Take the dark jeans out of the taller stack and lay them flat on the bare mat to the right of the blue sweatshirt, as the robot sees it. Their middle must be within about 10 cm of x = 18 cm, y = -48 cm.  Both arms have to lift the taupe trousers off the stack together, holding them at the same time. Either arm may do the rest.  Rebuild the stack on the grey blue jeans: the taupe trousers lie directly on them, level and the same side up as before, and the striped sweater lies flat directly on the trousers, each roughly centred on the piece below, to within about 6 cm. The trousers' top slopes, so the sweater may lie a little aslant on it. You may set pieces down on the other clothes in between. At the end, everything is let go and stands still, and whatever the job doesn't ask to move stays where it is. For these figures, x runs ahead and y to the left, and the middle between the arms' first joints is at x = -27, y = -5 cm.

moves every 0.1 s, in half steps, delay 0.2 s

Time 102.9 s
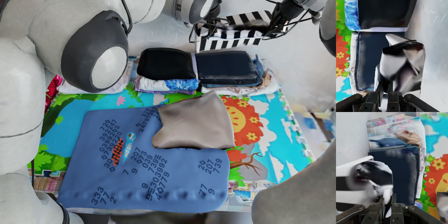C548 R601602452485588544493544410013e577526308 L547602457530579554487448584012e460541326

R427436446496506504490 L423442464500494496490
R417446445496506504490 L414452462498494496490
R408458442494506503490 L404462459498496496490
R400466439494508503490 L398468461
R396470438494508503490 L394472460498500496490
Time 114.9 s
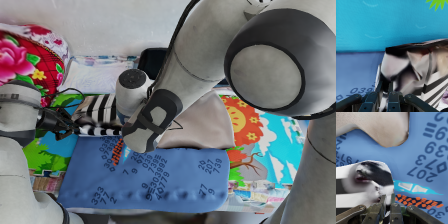C548 R465671377484596523495523403010e541532307 L410673384542582538480467592014e393525296

R496534502 L496520498504510504490e501504526
R496532502 L496518498504508502490
R496532502 L496518498504508502490
R496528502 L496516498504508502490
R496526502 L496514498506508503490
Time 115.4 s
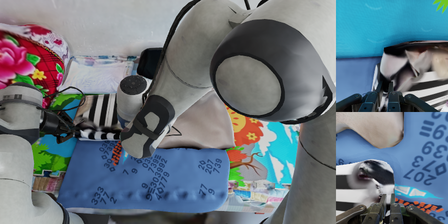C548 R465676376483596523494522403010e537534307 L410677383542583537481468593013e391526301

R496526502e472516497 L496514498506506503490
R498524502e472514497 L498512498506506501490
R498522502 L498510498506506501490
R498520502 L498508500506506499490
R500520504 L500506500506506499490
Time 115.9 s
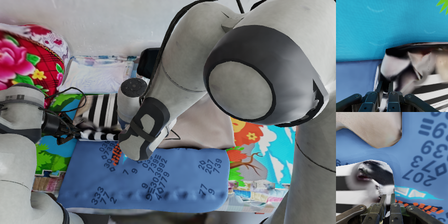C548 R465677375483596523493522403010e536534307 L410679383542583536482468593013e391527303

R500520504 L500504500506506499490
R500520504 L500504500508506499490
R500518504 L500504500508506499490
R500518504 L500504500508506499490e478508498
R500516504 L500504500506506499490e478508498
